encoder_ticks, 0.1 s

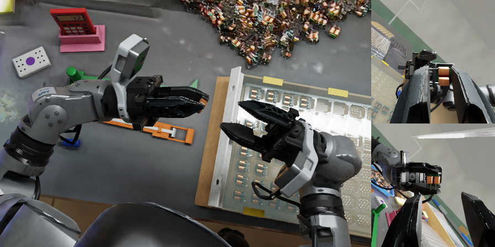R joints -46 -16 35 45 52 -77 80, 244 17 218, -18 91 37, 64 -18 75, 40. L joints -5 40 13 -22 -87 47 -40, 236 71 230, 35 -88 31, -73 -6 68, 21. Camera 100 17 724, 20 11 -97, 47 -88 0
1521,1871,2441,2556,2642,1169,2962,40,1987,2498,2194,1798,1056,2581,1590,21

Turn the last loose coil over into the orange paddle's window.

1525,1873,2448,2544,2640,1173,2963,40,1982,2488,2186,1804,1063,2577,1562,14
